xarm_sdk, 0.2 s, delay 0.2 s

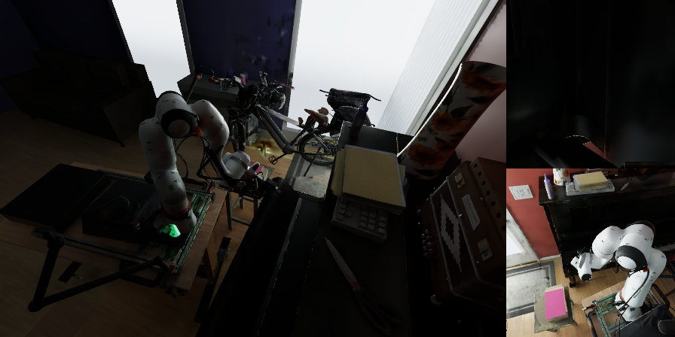R 201 -460 159, -13 -85 -51, 8 51 -86, 88. Camera -556 -518 1102, 69 17 -70, 23 -97 0
arm.set_servo_cartesian([200.6, -459.8, 159.1, -120.9, -0.2, 171.2])
arm.set_gripper_position(843)

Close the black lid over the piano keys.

arm.set_servo_cartesian([203.0, -467.5, 181.8, -116.7, -0.2, 171.1])
arm.set_gripper_position(848)
